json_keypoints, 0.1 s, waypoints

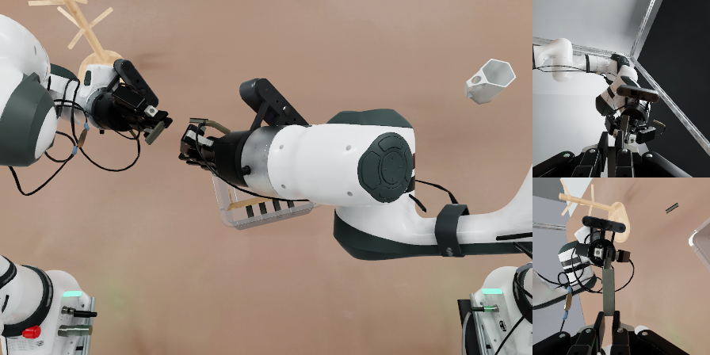R 179 144 425, 33 68 -66, -25 -61 -75, 13. L 287 215 347, -39 -79 47, 33 36 87, 13. Camera -93 20 1037, 36 1 -93, -1 -100 -1
{"right": {"points": [140.0, 62.9, 503.8, 183.4, 154.4, 437.2, 175.0, 134.2, 412.3]}, "left": {"points": [334.1, 309.9, 290.3, 292.9, 220.8, 361.2, 282.0, 208.8, 332.0]}}

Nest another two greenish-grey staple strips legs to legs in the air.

{"right": {"points": [145.7, 105.2, 509.4, 187.6, 194.3, 440.1, 182.0, 182.7, 424.7]}, "left": {"points": [342.3, 302.1, 299.3, 302.6, 218.9, 376.8, 296.9, 208.6, 360.2]}}
